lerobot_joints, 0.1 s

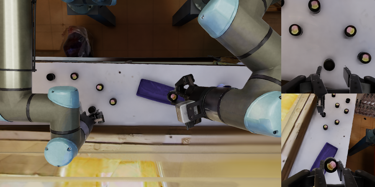R joints -129 -102 75 -85 -104 -143, -395 -93 237, -11 40 -91, 97 22 -2, 29. L joints 268 -89 82 -84 -90 -12, -506 208 57, 0 -1 -100, 17 -98 1, 48. Camera -253 1 848, -21 1 -98, 0 -100 -1
{"right_j1.pos": -129.0, "right_j2.pos": -101.8, "right_j3.pos": 75.5, "right_j4.pos": -84.7, "right_j5.pos": -103.7, "right_j6.pos": -143.4, "right_grip.pos": 33, "left_j1.pos": 267.6, "left_j2.pos": -88.6, "left_j3.pos": 81.9, "left_j4.pos": -83.8, "left_j5.pos": -89.9, "left_j6.pos": -11.7, "left_grip.pos": 55}

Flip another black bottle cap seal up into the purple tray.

{"right_j1.pos": -129.0, "right_j2.pos": -101.8, "right_j3.pos": 75.5, "right_j4.pos": -84.7, "right_j5.pos": -103.7, "right_j6.pos": -143.4, "right_grip.pos": 0, "left_j1.pos": 267.5, "left_j2.pos": -88.9, "left_j3.pos": 82.8, "left_j4.pos": -84.7, "left_j5.pos": -90.4, "left_j6.pos": -11.6, "left_grip.pos": 55}
